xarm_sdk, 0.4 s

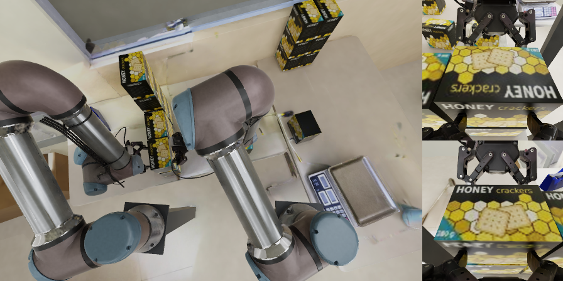R 317 232 209, -13 62 -77, 98 21 0, 88. L 294 336 209, 12 -62 -77, -98 -20 1, 88. Camera 83 1 1175, 29 4 -96, -1 -100 -4
right.set_servo_cartesian([316.5, 231.9, 209.1, -180.0, -39.4, 101.9])
right.set_gripper_position(850)
left.set_servo_cartesian([294.1, 335.8, 209.3, 179.6, -39.3, -78.4])
left.set_gripper_position(850)

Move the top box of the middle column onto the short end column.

right.set_servo_cartesian([314.8, 237.1, 204.6, -180.2, -39.9, 102.4])
left.set_servo_cartesian([294.6, 330.8, 203.4, 179.6, -39.8, -78.5])
